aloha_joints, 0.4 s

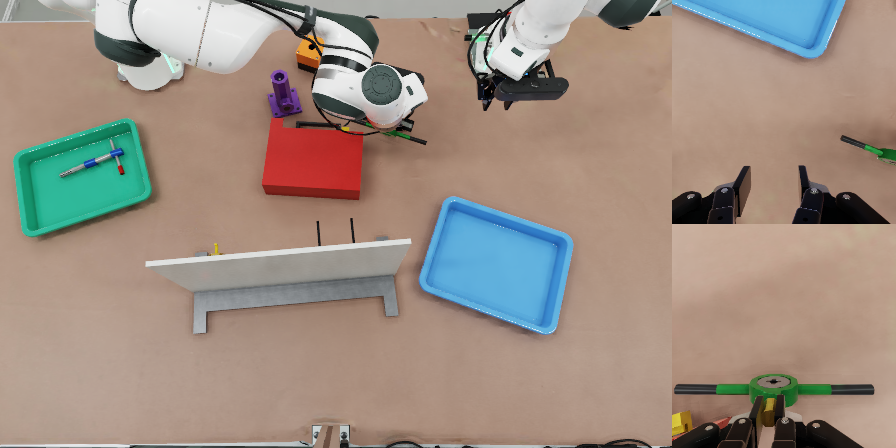R joints 27 57 50 -79 -20 120 -88, 253 155 100, -36 15 -92, 34 94 2, 15. L joints -48 -41 19 -159 15 119 -41, 292 378 245, 0 -1 -100, 1 -100 1, 44. Camera 850 35 1043, -33 -1 -94, 0 100 -1
[-0.842, -0.714, 0.340, -2.769, 0.262, 2.068, -0.712, 0.49, 0.478, 0.999, 0.875, -1.382, -0.349, 2.088, -1.534, 0.16]

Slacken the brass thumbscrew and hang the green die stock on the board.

[-0.842, -0.714, 0.340, -2.770, 0.262, 2.068, -0.712, 0.49, 0.512, 1.021, 0.847, -1.334, -0.386, 2.055, -1.527, 0.00]
